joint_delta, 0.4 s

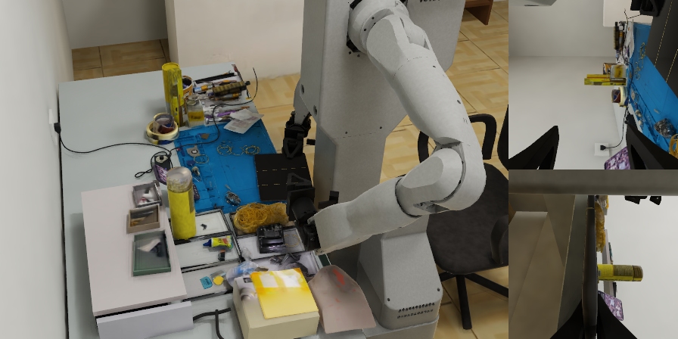R joints 36 -53 36 103 86 9 -48, 150 -124 3, 44 90 0, -1 0 100, 8. L joints 31 83 -89 -114 -73 -25 -56, 242 199 160, 1 -100 1, 2 -1 -100, 54. Camera 680 1550 1299, -19 -77 -61, -97 24 0

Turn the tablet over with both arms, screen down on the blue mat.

R500500500500500500500492 L487501505499499493506501
